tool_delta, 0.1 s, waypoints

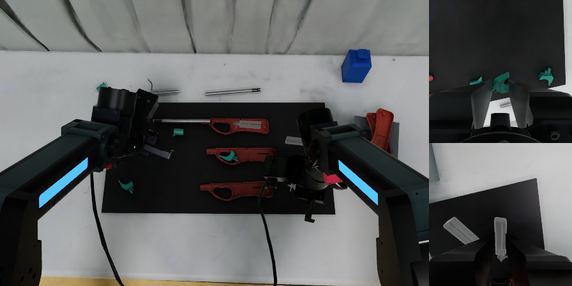R 176 837 226, 0 100 0, -24 0 -97, 13. L -165 790 316, 14 92 37, -92 -1 39, 20. Camera 853, -2 93 37, 100 2 0

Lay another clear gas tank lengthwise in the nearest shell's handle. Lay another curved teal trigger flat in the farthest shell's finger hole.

R500500500499501500491 L429406538531501568489
